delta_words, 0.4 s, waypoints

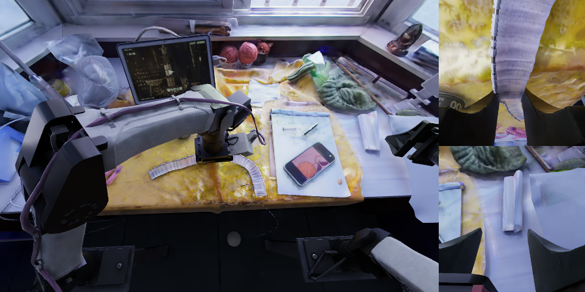R 510 432 237, 12 44 89, 99 5 -16, 66. L -45 524 216, -1 100 -2, 11 -2 -99, 29. Camera 547, 1 90 44, 100 -2 0

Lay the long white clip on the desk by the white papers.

R right 0 tipaway 0 open 1 L left 5 up 2 away 5 tipaway 0 close 7
